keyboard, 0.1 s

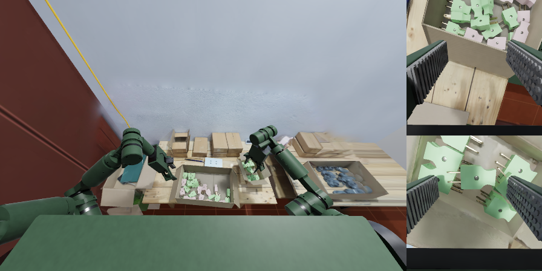R 316 773 409, 0 100 -1, 58 -1 -81, 71. L -159 662 315, 25 97 6, 23 0 -97, 61. Base. Camera 850, 0 75 66, 100 0 0

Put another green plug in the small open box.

R> a6 r20 s5 e2 z2 L> x1
